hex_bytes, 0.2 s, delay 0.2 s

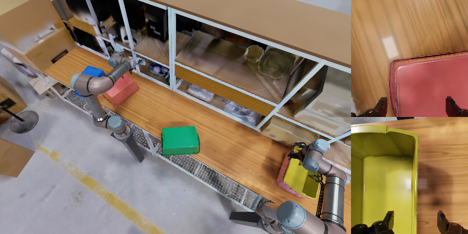R 874 1254 321, 7 100 -5, -83 9 55, 68. L -484 1293 1178, -1 100 -8, -77 -6 -63, 88. Camera 1479, 0 88 48, 100 0 0

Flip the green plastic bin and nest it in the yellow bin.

8008008008008008003646959287F08267CE7B5000
